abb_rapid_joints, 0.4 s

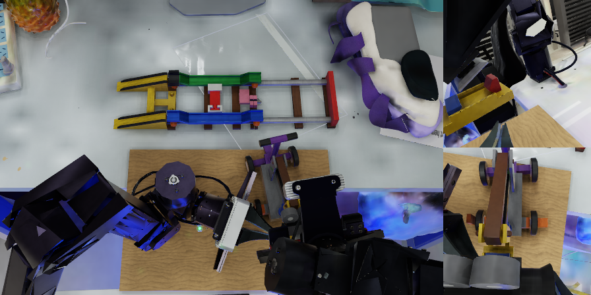R joints 75 59 51 -66 36 61, 150 -140 157, 60 5 -80, 14 -99 4, 61. L joints -51 123 42 80 64 20, 144 -106 92, -40 -92 2, -87 38 -30, 0. Camera -5 -2 855, 37 -2 -93, -4 -100 1
T_ROB_R: MoveAbsJ [75.4,58.8,51.2,-65.7,35.7,61.3], vmax, fine, tool0;
T_ROB_R: g_MoveTo 61.0;
T_ROB_L: MoveAbsJ [-50.6,122.6,42.2,79.6,64.2,19.6], vmax, fine, tool0;
T_ROB_L: g_MoveTo 0.0;

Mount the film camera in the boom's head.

T_ROB_R: MoveAbsJ [75.1,59.2,50.3,-64.7,34.7,61.4], vmax, fine, tool0;
T_ROB_R: g_MoveTo 23.8;
T_ROB_L: MoveAbsJ [-52.7,123.8,44.1,78.6,61.9,19.4], vmax, fine, tool0;
